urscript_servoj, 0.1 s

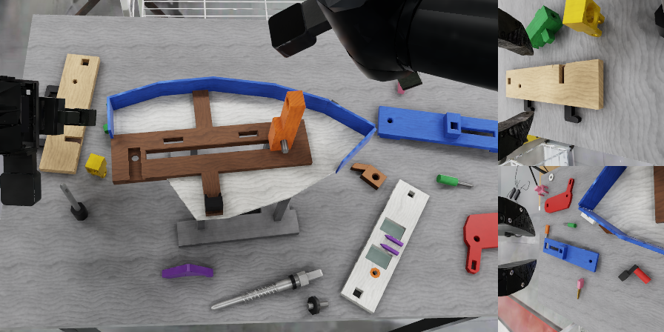R joints -112 -22 133 -82 -8 51 82, 563 -303 259, 5 -54 -84, 100 8 0, 33. L joints -63 35 -79 -65 -81 -36 -29, 623 228 39, 50 -7 -86, 13 99 -1, 78. Camera 153 3 867, 40 -10 -91, -6 -99 8
servoj([-1.9608, -0.3753, 2.3207, -1.4369, -0.1373, 0.8893, 1.4276]) # right
rq_move(172) # right
servoj([-1.0934, 0.6097, -1.3726, -1.1331, -1.4144, -0.6358, -0.5072]) # left
rq_move(58) # left

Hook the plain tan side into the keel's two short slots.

rq_move(170) # right
servoj([-1.0950, 0.5284, -1.4023, -0.9864, -1.4625, -0.6164, -0.4229]) # left
rq_move(59) # left
